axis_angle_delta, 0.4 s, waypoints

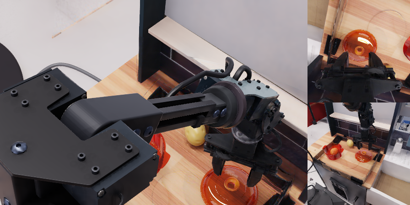R 301 8 67, 1 0 -100, -40 92 -1, 36. Camera 12 -132 597, 43 45 -79, 73 -69 0

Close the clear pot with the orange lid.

position: 0.0 0.1 -3.7; rotation: 0.39 0.84 0.39 0.6; gripper: 3.5
